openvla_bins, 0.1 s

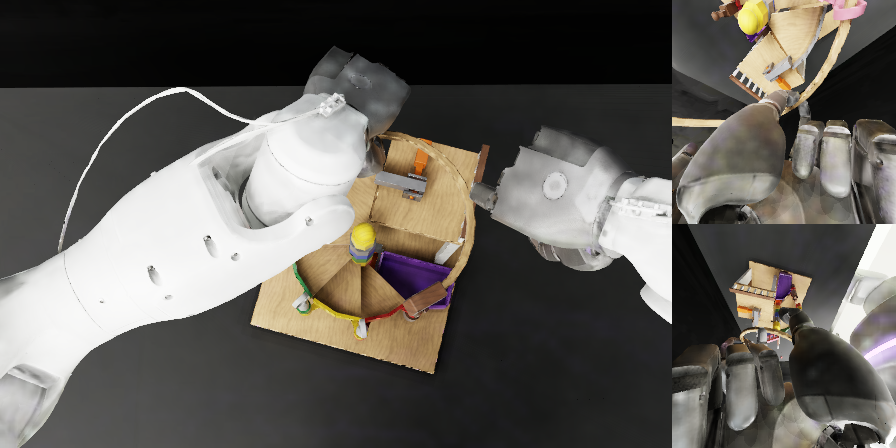R 172 -8 690, 10 6 99, 66 74 -11, 33, tips -51 -73 197, -47 -114 197, -26 -77 96, -8 -80 90, 10 -86 79. L 46 -96 794, 9 17 98, 11 -98 17, 6, tips -42 88 188, -41 100 188, -25 79 99, -6 81 93, 14 87 84. Camera 1030, 0 -20 -98

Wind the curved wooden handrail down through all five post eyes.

113 143 123 140 137 107 94 128 128 128 128 128 128 128 128 128 128 128 128 128 128 128 128 128 128 128 128 128 0 128 128 128 128 128 128 128 128 128 128 128 128 128 128 128
